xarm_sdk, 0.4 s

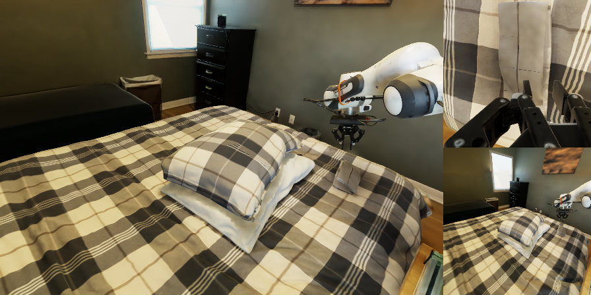R 532 499 202, 7 -25 -97, -24 93 -26, 30. Camera -544 190 712, 57 64 -51, 77 -64 6
arm.set_servo_cartesian([531.8, 499.3, 202.1, -165.0, 0.3, -165.3])
arm.set_gripper_position(293)

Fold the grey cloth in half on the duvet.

arm.set_servo_cartesian([513.0, 494.4, 236.8, -168.6, 0.6, -163.9])
arm.set_gripper_position(290)
